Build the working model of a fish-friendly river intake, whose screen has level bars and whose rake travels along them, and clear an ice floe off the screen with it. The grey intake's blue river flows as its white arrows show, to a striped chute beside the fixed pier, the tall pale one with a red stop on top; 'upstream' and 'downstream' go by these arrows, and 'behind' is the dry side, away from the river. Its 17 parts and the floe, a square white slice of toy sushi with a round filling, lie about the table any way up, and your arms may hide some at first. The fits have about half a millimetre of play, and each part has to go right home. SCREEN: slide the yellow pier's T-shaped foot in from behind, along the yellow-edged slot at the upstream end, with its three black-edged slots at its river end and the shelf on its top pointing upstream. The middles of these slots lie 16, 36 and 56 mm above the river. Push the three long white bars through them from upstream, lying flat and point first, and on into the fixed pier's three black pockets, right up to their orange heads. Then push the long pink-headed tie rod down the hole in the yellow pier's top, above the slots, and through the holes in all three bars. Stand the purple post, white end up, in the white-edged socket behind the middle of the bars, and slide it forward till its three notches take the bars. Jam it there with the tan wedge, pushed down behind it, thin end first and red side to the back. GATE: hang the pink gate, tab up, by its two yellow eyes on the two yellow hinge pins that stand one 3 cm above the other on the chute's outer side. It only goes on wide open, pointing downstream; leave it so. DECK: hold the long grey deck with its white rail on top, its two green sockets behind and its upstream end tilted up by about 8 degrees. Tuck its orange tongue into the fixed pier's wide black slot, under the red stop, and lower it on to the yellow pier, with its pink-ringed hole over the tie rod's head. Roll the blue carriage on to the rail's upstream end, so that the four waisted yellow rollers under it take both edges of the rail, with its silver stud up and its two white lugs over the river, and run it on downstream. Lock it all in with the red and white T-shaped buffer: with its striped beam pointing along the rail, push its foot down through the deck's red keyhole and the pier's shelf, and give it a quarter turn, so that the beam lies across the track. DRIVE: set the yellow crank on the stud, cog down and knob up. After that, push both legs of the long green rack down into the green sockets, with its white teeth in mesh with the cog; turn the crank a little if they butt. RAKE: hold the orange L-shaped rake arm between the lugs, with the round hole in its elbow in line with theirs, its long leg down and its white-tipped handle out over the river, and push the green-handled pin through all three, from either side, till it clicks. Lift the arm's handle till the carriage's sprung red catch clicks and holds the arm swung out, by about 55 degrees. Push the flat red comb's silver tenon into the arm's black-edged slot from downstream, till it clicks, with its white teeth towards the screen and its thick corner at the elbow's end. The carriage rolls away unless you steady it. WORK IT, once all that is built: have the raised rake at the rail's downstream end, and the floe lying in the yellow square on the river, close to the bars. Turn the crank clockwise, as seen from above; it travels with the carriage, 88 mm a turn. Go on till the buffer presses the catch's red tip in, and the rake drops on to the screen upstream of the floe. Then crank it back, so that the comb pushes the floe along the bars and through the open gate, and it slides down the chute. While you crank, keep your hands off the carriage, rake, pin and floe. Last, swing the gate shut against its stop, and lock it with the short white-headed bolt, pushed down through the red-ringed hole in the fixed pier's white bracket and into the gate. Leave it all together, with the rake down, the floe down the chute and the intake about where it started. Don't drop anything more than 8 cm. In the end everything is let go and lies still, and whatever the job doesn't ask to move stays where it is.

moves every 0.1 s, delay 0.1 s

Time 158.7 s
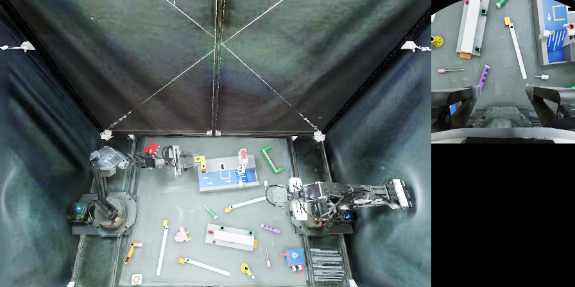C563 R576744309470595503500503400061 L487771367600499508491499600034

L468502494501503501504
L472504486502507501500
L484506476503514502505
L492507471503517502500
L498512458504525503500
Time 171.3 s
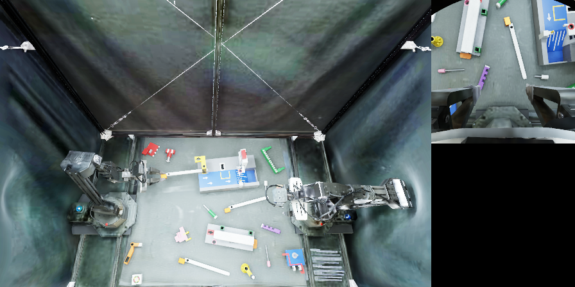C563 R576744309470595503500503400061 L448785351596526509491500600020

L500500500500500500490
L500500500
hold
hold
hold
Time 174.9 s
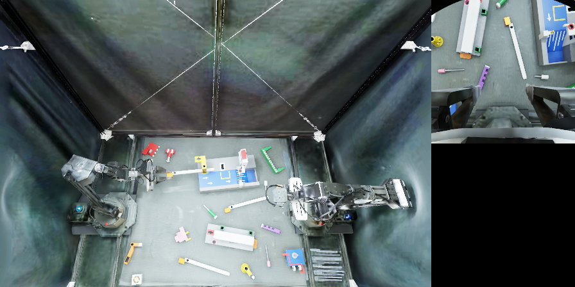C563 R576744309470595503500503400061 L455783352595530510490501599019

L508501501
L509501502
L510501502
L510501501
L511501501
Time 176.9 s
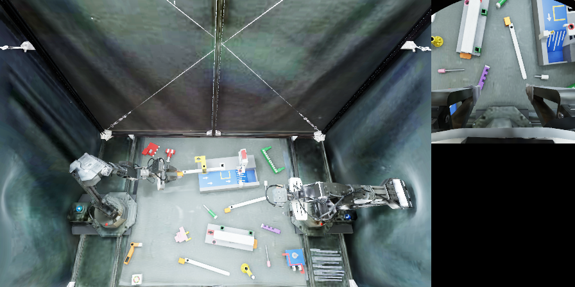C563 R576744309470595503500503400061 L468784354595530510490500599019

L511501501
L511500502
L512500502
L509500502
L509500502
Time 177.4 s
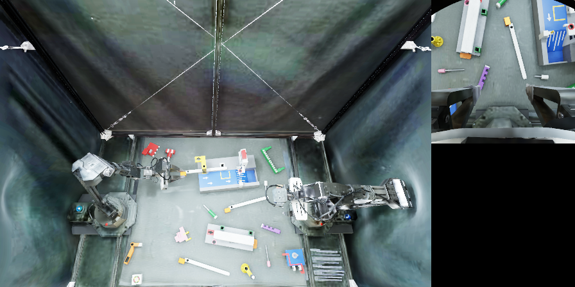C563 R576744309470595503500503400061 L471784354595530509490500599019

L509501501
L511500502
L511500502
L511500502
L511500502
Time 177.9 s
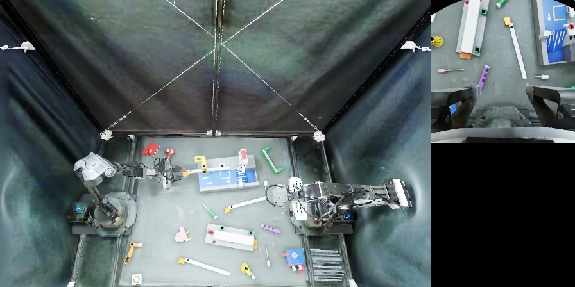C563 R576744309470595503500503400061 L474784354595530509490500600019

L512500502
L509500501
L509500501
L510500502
L511500501
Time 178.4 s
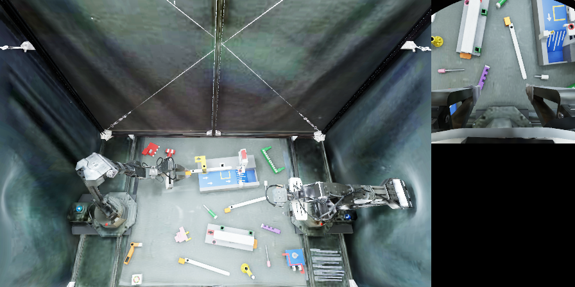C563 R576744309470595503500503400061 L477784355595530509490500599019

L512500502
L511500502
L511500502
L511500502
L511501502
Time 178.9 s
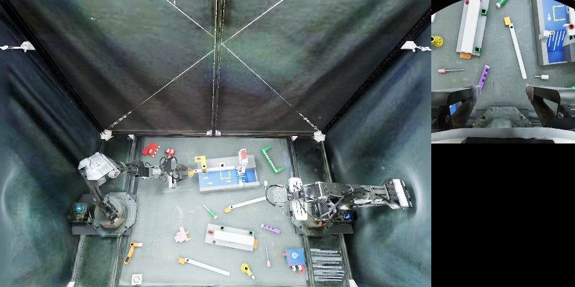C563 R576744309470595503500503400061 L481784355595530509490500600019

L511500502
L511500502
L508500501
L505501501
L503500501
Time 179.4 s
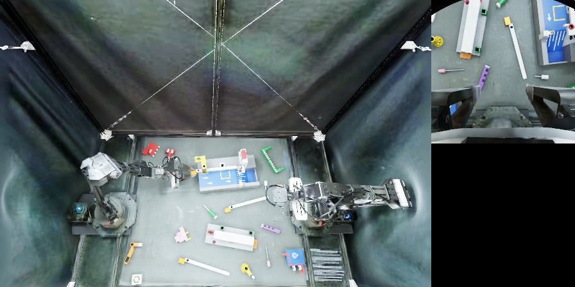C563 R576744309470595503500503400061 L484784355595530509490500600020

L503500501
L503500501
L503500501
L503500501
hold
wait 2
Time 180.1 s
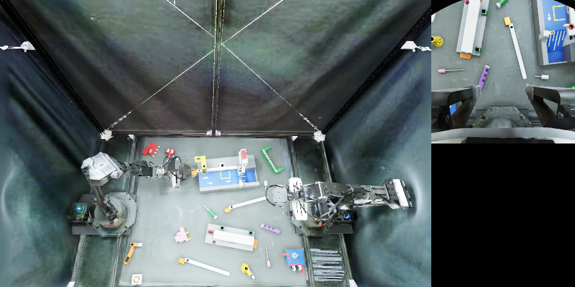C563 R576744309470595503500503400061 L485784356595530509490500600019

hold
L503500500
L505500501
L508500501500501499490
L506500501
L506500501
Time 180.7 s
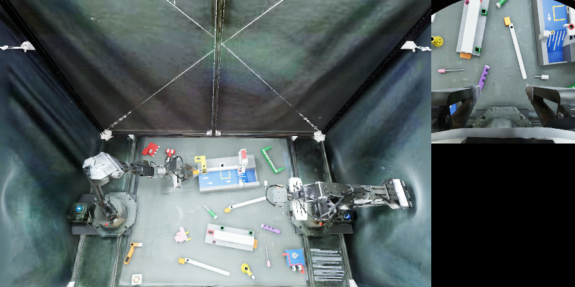C563 R576744309470595503500503400061 L487784356595530509491500600019

L507500500
L508499500
L507500500
L507500501
L508500500
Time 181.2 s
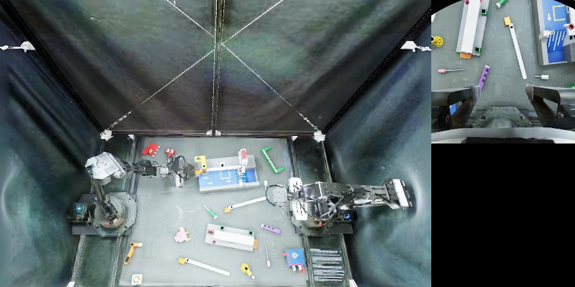C563 R576744309470595503500503400061 L489784356595530509491500600019

L509499500
L508500500
L505500500
L500500500
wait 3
L501500500500500500514
L501500500500500500509
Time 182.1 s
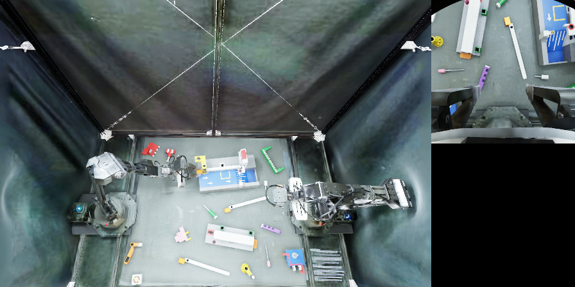C563 R576744309470595503500503400061 L491784357595530509491500600020

L500500500500500500507
L500498501
L500498500
L500498500
L490496499
L481493499
L476485499
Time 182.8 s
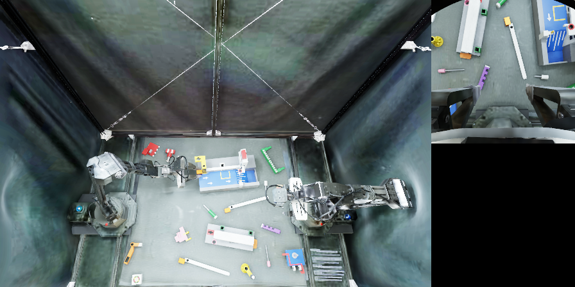C563 R576744309470595503500503400061 L490784356595530508492501600028

L475480500
L476473499500500499506
L476469498499501499506
L486464498501498498508
L497462497504496497505
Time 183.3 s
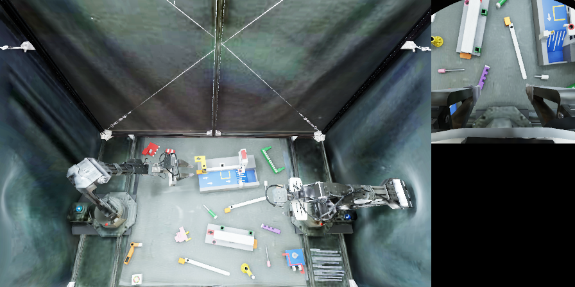C563 R576744309470595503500503400061 L482773355596527508492502600034

L515471491504494496505
L528480486502494495500
L533491483501494496500
L532496485500494497500
L528504485498494500500
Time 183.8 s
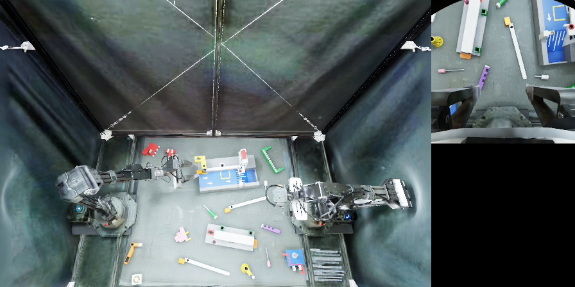C563 R576744309470595503500503400061 L490763350596521516484497599040

L526508483498494501500
L525514478498495504500
L525518472497495505500
L523525464496495508500
L522530458496496510500
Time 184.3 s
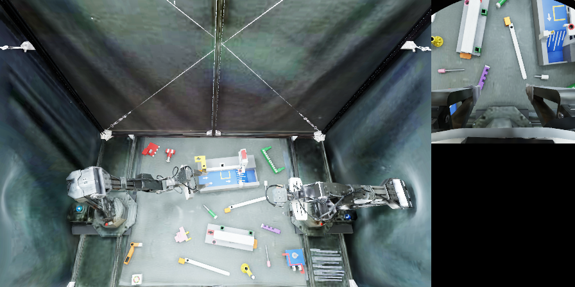C563 R576744309470595503500503400061 L501768340594525522478498597040

L518536450496498512500
L514539447495498513500
L509541446496499514500
L507540447496500513500
L510535461496500510500
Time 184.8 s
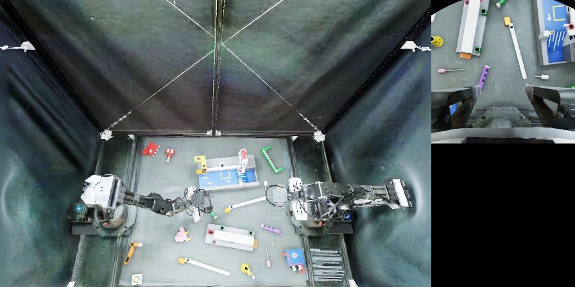C563 R576744309470595503500503400061 L508783318587543522476498597040

L514530475497500507500
L518522493499500504500
L521517502
L514509504
L507503505
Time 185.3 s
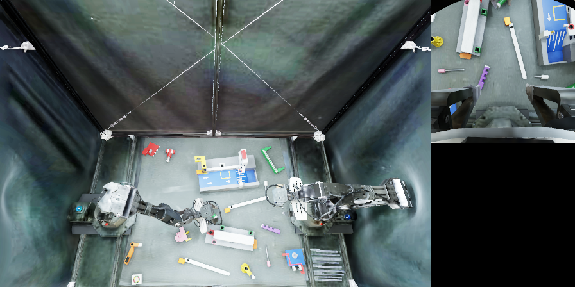C563 R576744309470595503500503400061 L515795309584551520478499597040

L503500505
L502499503
L501499503
L501499504
L501499504
L501499502
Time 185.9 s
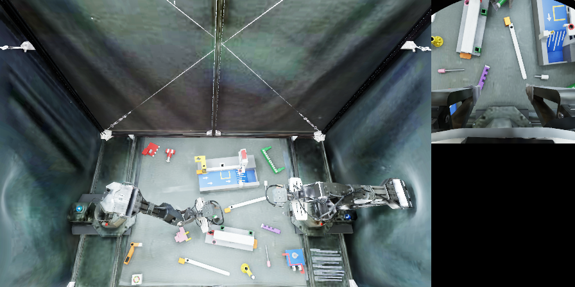C563 R576744309470595503500503400061 L516795310583551520477499597040

hold
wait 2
L507503501
L511507502
L512509503
L511508503
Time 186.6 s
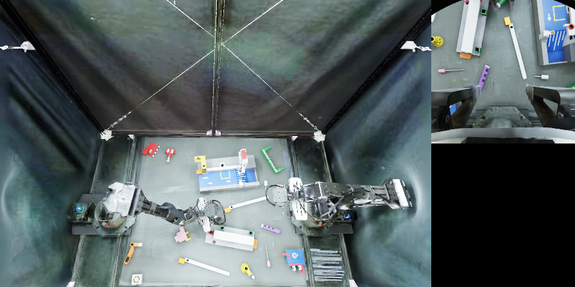C563 R576744309470595503500503400061 L519797311584551520477499597040

L509506503
L508505503
L507503502
L506504502
L506504501
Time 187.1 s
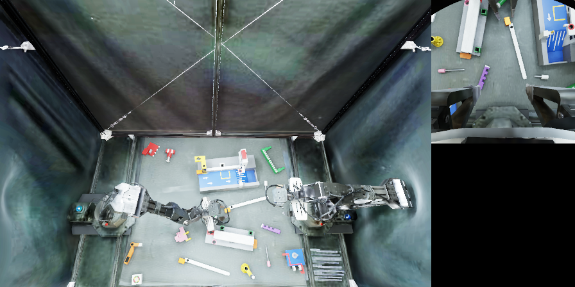C563 R576744309470595503500503400061 L522799312584551520477499597040

L506504502
L504502502
L501501501
hold
hold
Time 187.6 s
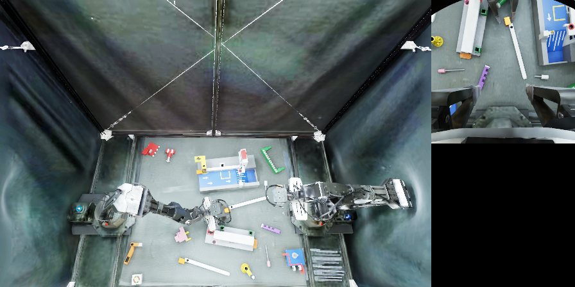C563 R576744309470595503500503400061 L524800312584551520477499597040

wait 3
L500500501499500500461
L500500500500500500461
L500500501500500500474
L500500500500500500481
L500501499500500500481
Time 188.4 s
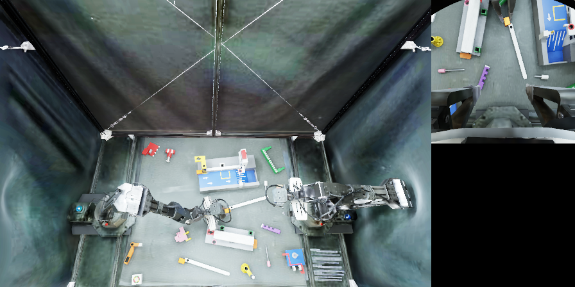C563 R576744309470595503500503400061 L524800313584551520477499597020

L500501500500500500481
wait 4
L500489500
L499479500
L485466495
L471459489
L460454496501499496490
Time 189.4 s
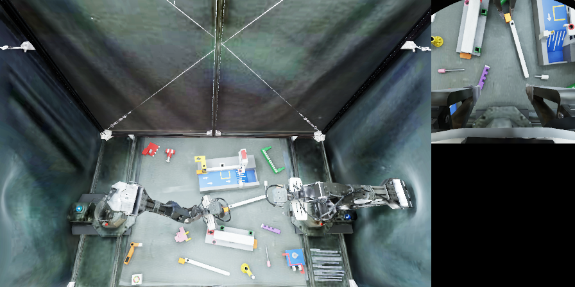C563 R576744309470595503500503400061 L521794313583552521476499597020

L456454504502499494490
L466454530505497491490
L476455549507495489490
L480457564509494487490
L481457566510494486490
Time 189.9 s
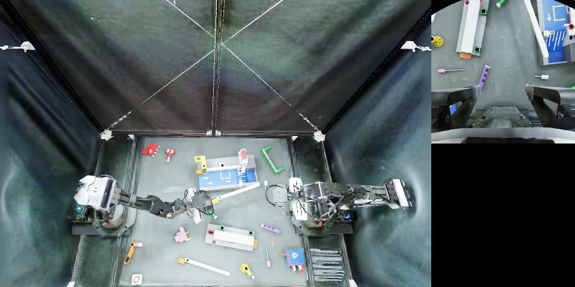C563 R576744309470595503500503400061 L508775322587541526473496596020

L479458562511496486490
L477457559512497486490
L471458557513499487490
L466460553513500488490
L461465546513502490490
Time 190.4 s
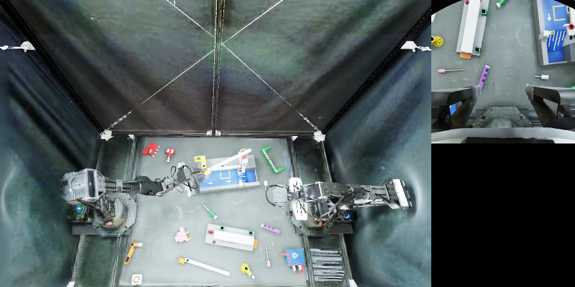C563 R576744309470595503500503400061 L498757349592516537465488593020

L459471538512504492490
L457480528511505496490
L456487522509506499490
L455497512507508503490
L453504507505508505490
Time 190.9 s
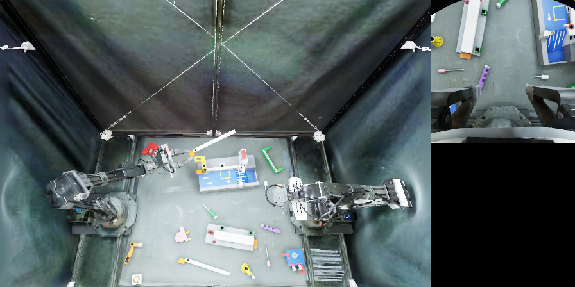C563 R576744309470595503500503400061 L480747364594502533469477592020

L451515500502508508490
L450521495499508511490
L448530489495507514490
L446536485492506516490
L446542478488505518490
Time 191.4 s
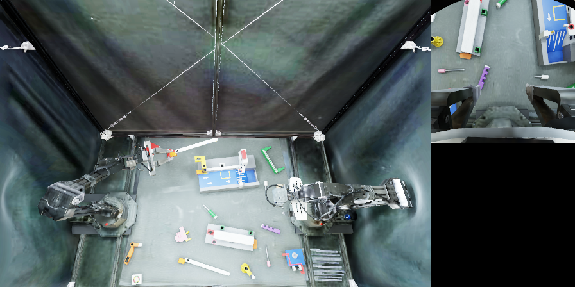C563 R576744309470595503500503400061 L458753364596515522482474595020

L445544474485505518490
L452542473485503516490
L459537474485502514490
L469530477487501511490
L475525480489500509490
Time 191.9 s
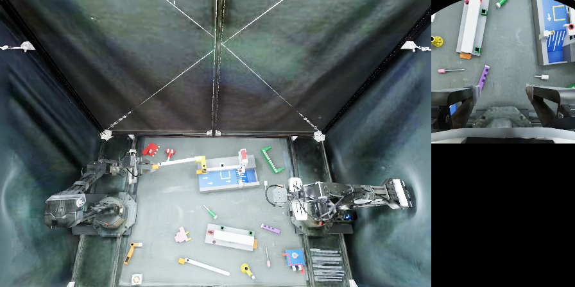C563 R576744309470595503500503400061 L437768355590541512492489599020

L483526484491500506490
L488530486492499504490
L501525491494499501490
L511518495496499500490
L516510497
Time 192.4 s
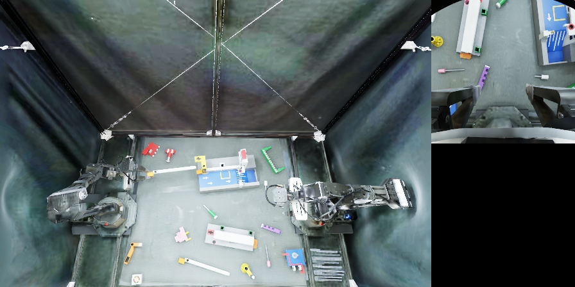C563 R576744309470595503500503400061 L432778351586550508492498600020

L517506497
L511503497
L506503498
L502503497
L502503497
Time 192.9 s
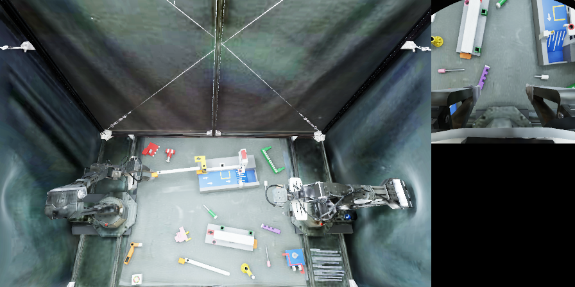C563 R576744309470595503500503400061 L436779351586550507493498600020

L502503497
L502503497
L501502497
L501501498
hold
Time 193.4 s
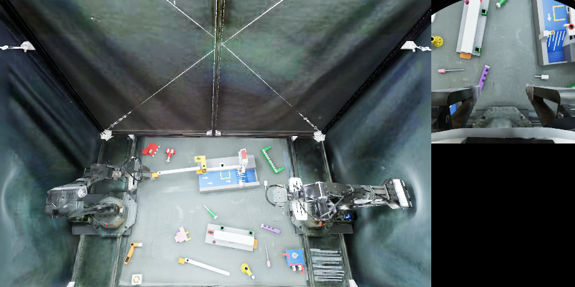C563 R576744309470595503500503400061 L436780350587549507492500600020

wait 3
L501500503
L503499506501501501490
L504498507
L506497507
L507497506
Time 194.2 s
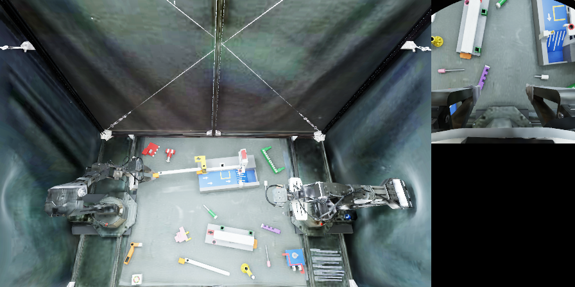C563 R576744309470595503500503400061 L437780351586550506493500600020

L507498505
L508498505
L508497506
L508497505
L508497505
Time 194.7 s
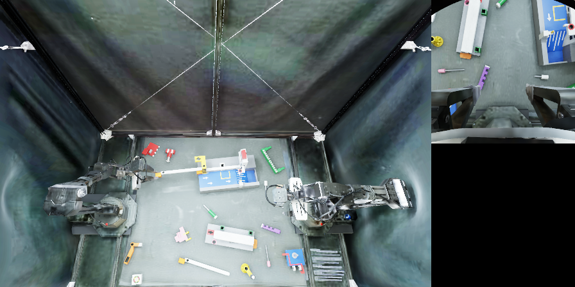C563 R576744309470595503500503400061 L441780351586550506493500600020

L508497505
L508497506
L508497506
L508497506502500499490
L509497505
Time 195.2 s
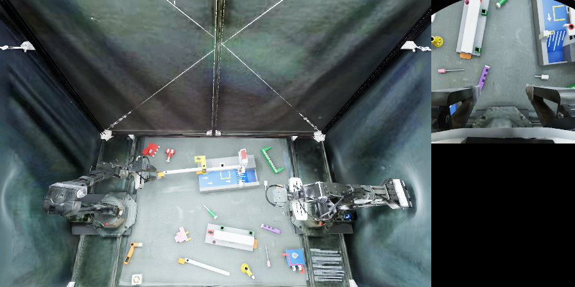C563 R576744309470595503500503400061 L444780351586550506493500600020

L509497505
L508496506
L509496506
L509496506
L510496505
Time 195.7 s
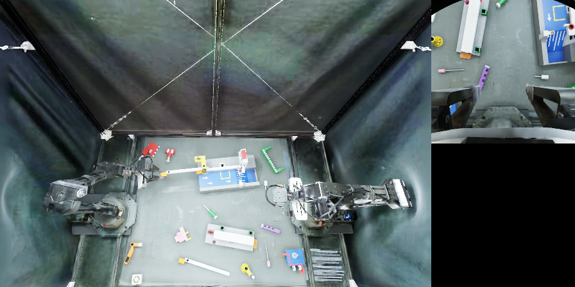C563 R576744309470595503500503400061 L447780352586550506493500600020

L509497505
L509496505
L509496505
L510496506
L510497505
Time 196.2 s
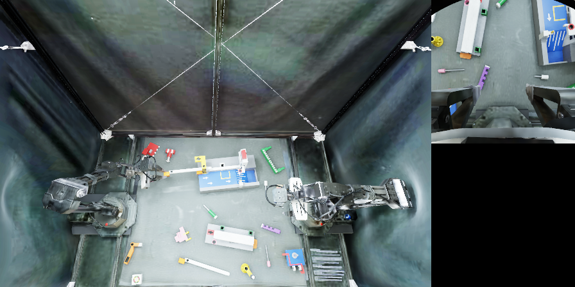C563 R576744309470595503500503400061 L450780352586550506493500600020

L507497505
L507496505
L508496504
L510496505
L510496505
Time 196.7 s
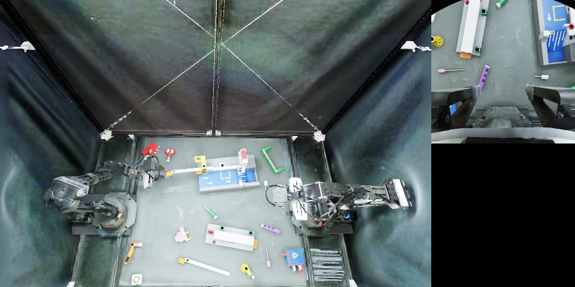C563 R576744309470595503500503400061 L453780352586550506493500600020

L507496505
L508495505
L509496505
L510496505502501499490
L511496505
